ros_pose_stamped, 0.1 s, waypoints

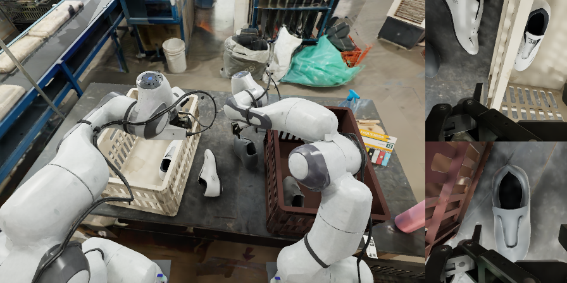R 616 -144 219, -12 -18 -98, -32 94 -13, 88. L 474 178 419, 30 -1 -96, 0 100 -1, 88. Camera -113 -7 1112, 61 3 -79, 2 -100 -2
right_pose: {position: {x: 0.6163, y: -0.1437, z: 0.2189}, orientation: {x: 0.158, y: -0.982, z: 0.078, w: 0.075}}
right_gripper: {position: 0.0878}
left_pose: {position: {x: 0.4744, y: 0.1782, z: 0.4190}, orientation: {x: -0.002, y: 0.989, z: -0.003, w: 0.149}}
left_gripper: {position: 0.0880}

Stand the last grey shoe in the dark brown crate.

right_pose: {position: {x: 0.6220, y: -0.1412, z: 0.2099}, orientation: {x: 0.162, y: -0.980, z: 0.092, w: 0.074}}
right_gripper: {position: 0.0884}
left_pose: {position: {x: 0.4744, y: 0.1785, z: 0.4187}, orientation: {x: -0.004, y: 0.989, z: -0.001, w: 0.148}}
left_gripper: {position: 0.0884}
